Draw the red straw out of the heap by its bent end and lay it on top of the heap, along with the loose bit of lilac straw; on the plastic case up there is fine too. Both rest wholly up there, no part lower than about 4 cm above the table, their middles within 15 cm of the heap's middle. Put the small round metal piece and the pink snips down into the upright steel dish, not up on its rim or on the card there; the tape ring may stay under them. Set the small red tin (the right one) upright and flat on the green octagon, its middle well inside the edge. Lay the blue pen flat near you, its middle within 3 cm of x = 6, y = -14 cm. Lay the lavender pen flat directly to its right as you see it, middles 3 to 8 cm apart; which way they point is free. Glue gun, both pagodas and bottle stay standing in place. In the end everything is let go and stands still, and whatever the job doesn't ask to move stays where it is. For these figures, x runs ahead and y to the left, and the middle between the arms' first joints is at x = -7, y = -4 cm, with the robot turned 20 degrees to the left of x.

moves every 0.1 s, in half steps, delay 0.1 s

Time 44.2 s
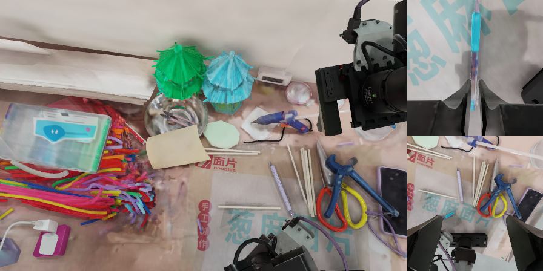C567 R561628314488590542598503522087 L535699259532588536573502431010

L511502496499506496490
L509502495498506498491
L509502495498506498491
L507502495498506498515
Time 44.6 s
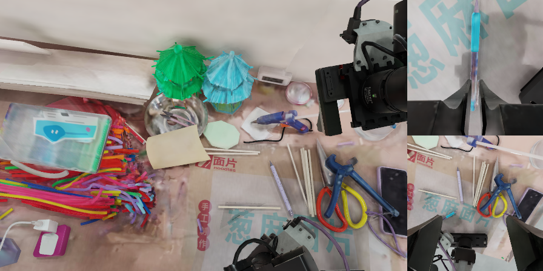C567 R561628314488590542598503522087 L536698259533587536572501431010

L505502495498504500516
L501502496498502500513
hold
L502494502
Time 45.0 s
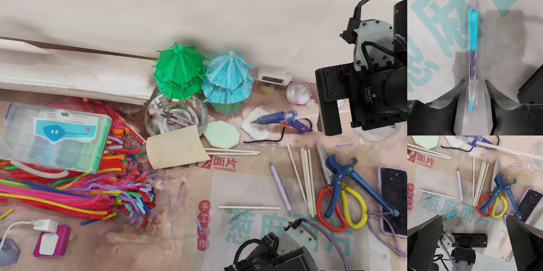C567 R561628314488590542598503522087 L536700258534588534571500429024

L502494502
L502494502
L502494502
L502494502
L502494502
L502494502
L502494502
L502494500
L502494500
L502494500
L502494500
L502494500
L502494500
L502496500
L502496500
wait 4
L507470505500500498500
L517442511501500494500
L528392527502494486500
